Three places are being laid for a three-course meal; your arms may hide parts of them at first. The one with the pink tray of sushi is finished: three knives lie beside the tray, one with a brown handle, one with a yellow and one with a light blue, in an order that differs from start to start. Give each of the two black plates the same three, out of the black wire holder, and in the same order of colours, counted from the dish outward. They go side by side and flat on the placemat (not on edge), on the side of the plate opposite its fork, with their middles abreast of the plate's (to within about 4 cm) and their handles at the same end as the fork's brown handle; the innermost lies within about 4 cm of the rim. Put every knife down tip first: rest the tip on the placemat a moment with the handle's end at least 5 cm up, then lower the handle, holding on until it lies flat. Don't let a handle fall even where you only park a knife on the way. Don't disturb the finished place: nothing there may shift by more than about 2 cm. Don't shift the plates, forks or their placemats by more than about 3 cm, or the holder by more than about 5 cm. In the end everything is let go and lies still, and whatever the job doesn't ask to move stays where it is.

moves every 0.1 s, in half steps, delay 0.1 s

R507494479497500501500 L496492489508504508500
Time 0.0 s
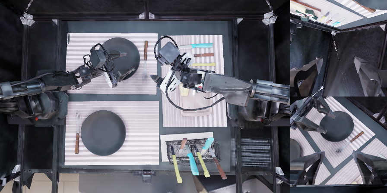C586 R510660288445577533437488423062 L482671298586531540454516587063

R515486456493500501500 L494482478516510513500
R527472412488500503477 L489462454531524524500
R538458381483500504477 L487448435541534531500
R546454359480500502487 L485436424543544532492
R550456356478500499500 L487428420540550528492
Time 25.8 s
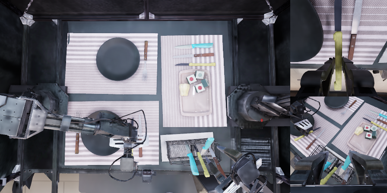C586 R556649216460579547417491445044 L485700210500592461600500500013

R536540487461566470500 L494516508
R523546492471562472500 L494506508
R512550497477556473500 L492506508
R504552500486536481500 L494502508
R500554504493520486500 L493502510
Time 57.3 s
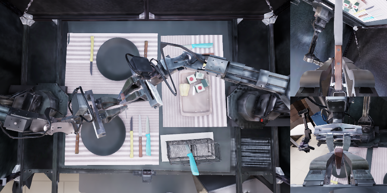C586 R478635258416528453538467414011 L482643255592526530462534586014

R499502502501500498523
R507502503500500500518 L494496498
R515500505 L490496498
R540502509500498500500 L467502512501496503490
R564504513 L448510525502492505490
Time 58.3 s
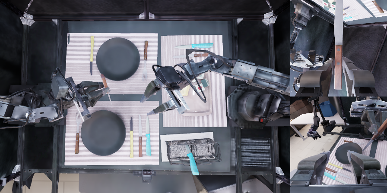C586 R501637247425537444550476417044 L462647275581534547442532575014

R611534380531450494500 L397574617488456528490
R610540382534444493500 L398580615485450530490
R608544386538440493500 L399584613481448533490
R603550392541434492500 L401592607474448539490
R597554398543430490500 L402600606467446545490
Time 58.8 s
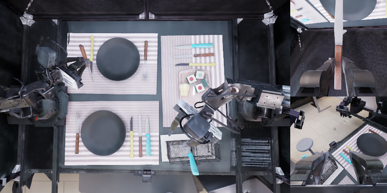C586 R523642223450553431578492438045 L443658298553553566416524548014

R582556411543428490500 L411606594457448544490
R567552422544428493500 L418606589449450541490
R547558437545432491500 L436616568444458533490
R534560447548434490500 L450622550441466527490
R518562458538450493500 L474608526456480516490
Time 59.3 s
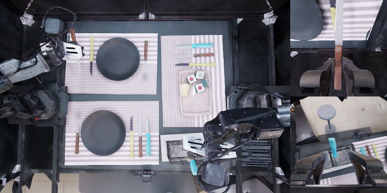C586 R540654203494580440600501491045 L423683319505587550400502507014

R509562465528466495500 L487592510472488510490
R502550475514482497500 L500566500488496503490
R497538481507492499500 L502550496
R493524491 L499540497
R498518495 L495538491
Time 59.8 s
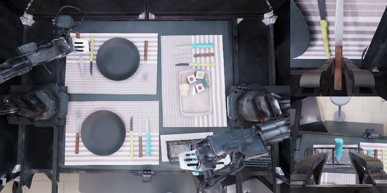C586 R541662198502586450600501507045 L423697321499592540400499502014

R502516496 L491532490
R502514496 L490524489
R501510498 L490516487
R500508500 L490512487
L489512486
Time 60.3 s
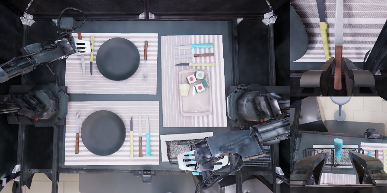C586 R541664197504587450600500507045 L423700322499592540400499502014

L489512484
L491512485
L493508491
L496504494
L499502497
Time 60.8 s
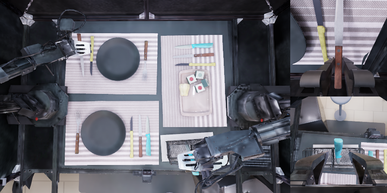C586 R542664197504587450600499507045 L422701320498592539400498501014

hold
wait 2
R501508494 L499506502496500500490
R500516489 L500510504491500500490
R502530479 L502524512480500500490
R502540475 L503530519472500499490
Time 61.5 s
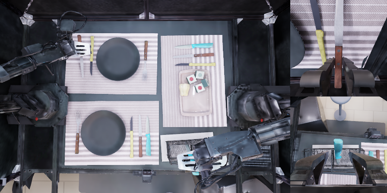C586 R542667196504587451600500507045 L421704320498594533400497503014

R505542474 L504534521468498497490
R504538476 L504534521468496497490
R502526481 L507528518473496497490
R501518487 L508522517477496497490
R501508492 L509514515484498497490
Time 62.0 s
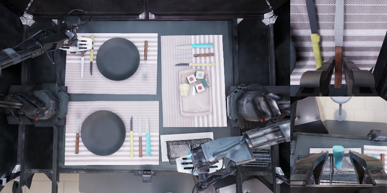C586 R542674192504587451600499506045 L421712322497599510400497503014

R502502496 L508510512488498497490
R501500498500498500460 L508502512494498498490
R501500498500498500460 L506500511
R502492496497500501469 L507500509499500497514
R499486497497500503482 L507498509501500498510
